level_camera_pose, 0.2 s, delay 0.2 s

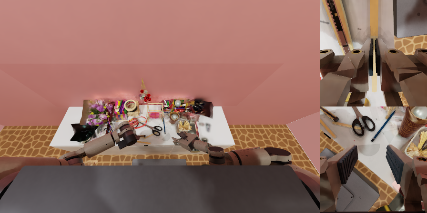R 109 714 214, -37 82 44, 76 0 65, 40. L -192 862 224, 0 100 0, -13 0 -99, 2. Base. Head 0 58. Camera 878, 0 85 53, 100 0 0
R527678304463582544576500565040 L452716306500600500487500401002 B500500500 E500500

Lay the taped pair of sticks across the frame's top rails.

L452712306500600500492500400000
